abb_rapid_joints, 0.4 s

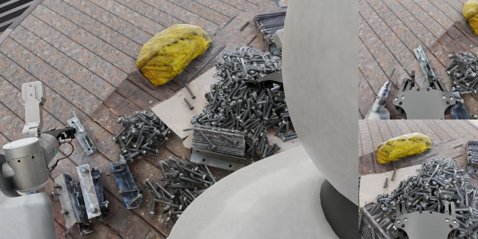R joints -7 20 -2 -125 26 61 -9, 462 -229 160, 80 13 -58, 15 -99 -1, 69. L joints 2 34 -8 -114 -35 67 -2, 476 339 144, 71 -9 -69, -12 -99 0, 29. Camera -12 181 811, 52 -18 -83, -33 -94 0
T_ROB_R: MoveAbsJ [-7.3,19.7,-2.0,-125.0,26.5,61.2,-8.5], vmax, fine, tool0;
T_ROB_R: g_MoveTo 69.4;
T_ROB_L: MoveAbsJ [2.0,34.0,-7.9,-113.9,-35.4,66.6,-1.9], vmax, fine, tool0;
T_ROB_L: g_MoveTo 29.4;

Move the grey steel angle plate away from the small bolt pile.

T_ROB_L: MoveAbsJ [-18.6,33.7,11.5,-99.7,-83.8,68.0,53.2], vmax, fine, tool0;
T_ROB_L: g_MoveTo 24.0;
